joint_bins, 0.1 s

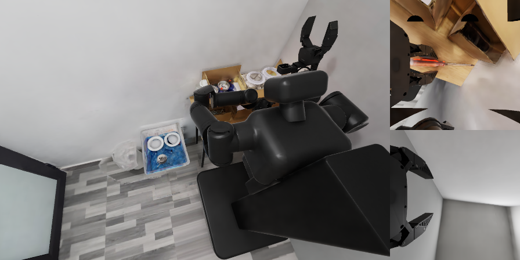R joints -1 -3 -15 -145 87 -10 -20, 328 -240 608, 28 11 95, -96 11 27, 107. L joints 110 172 87 -101 119 44 45, 219 -228 23, -4 -48 -88, -86 -44 28, 41. Camera -206 369 885, 49 -11 -86, -23 -97 0

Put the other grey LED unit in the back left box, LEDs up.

128 128 128 128 128 128 128 253 123 123 133 120 138 130 134 100
